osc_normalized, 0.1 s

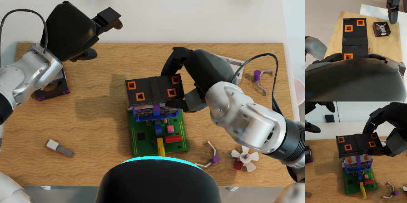R 287 1 227, -12 74 -66, 97 24 10, 43, tips -31 58 136, -32 108 128, -56 40 57. L 380 127 225, 41 -40 -82, 55 -61 57, 60, tips 8 48 133, 8 118 137, 43 42 57. Camera 0 0 859, 38 4 -92, 9 -100 -1

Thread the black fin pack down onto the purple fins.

[0.037, 0.004, -0.041, -0.045, 0.024, -0.002, 1.00, 0.000, 0.000, 0.000, 0.000, 0.000, 0.000, 0.000, 0.000, 0.000, 0.000, 0.000, 0.000, 0.000, 0.000, 0.000, -0.38, 0.000, 0.000, 0.000, 0.000, 0.000, 0.000, 0.000, 0.000, 0.000]
